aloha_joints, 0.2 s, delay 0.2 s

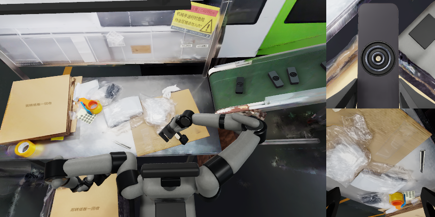R joints -85 48 -89 -125 -78 -42 -27, 315 -3 286, 25 29 -92, -76 65 -1, 89. L joints 16 116 -54 -113 35 -33 -3, 130 388 72, 38 -37 -85, -70 -71 0, 43. Camera -130 16 1290, 51 0 -86, -2 -100 -1
[0.275, 2.028, -0.946, -1.973, 0.616, -0.577, -0.046, 0.48, -1.476, 0.841, -1.551, -2.187, -1.359, -0.726, -0.474, 0.99]

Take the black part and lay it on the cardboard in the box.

[0.361, 1.954, -1.020, -1.839, 0.711, -0.712, 0.038, 0.00, -1.477, 0.843, -1.551, -2.189, -1.358, -0.724, -0.474, 1.00]
